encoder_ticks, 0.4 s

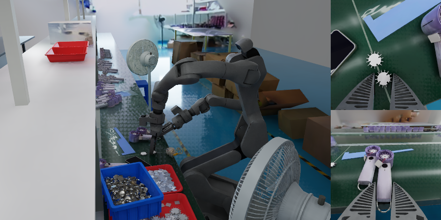R joints -110 -3 -6 -144 -2 -46 2, 308 -165 22, 84 11 -53, 13 -99 0, 42. L joints -34 25 129 -98 -162 24 48, 343 61 16, 13 -2 -99, -18 -98 0, 43. Base. Camera 285 1575 816, -1 -94 -34, -100 1 0
798,2013,1980,415,2020,1527,2069,42,1658,2338,3516,938,201,2324,2593,43,0,0,2048

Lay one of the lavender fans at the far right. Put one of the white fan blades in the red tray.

801,2012,1980,404,2020,1513,2069,36,1655,2340,3516,930,199,2318,2596,36,0,0,2048
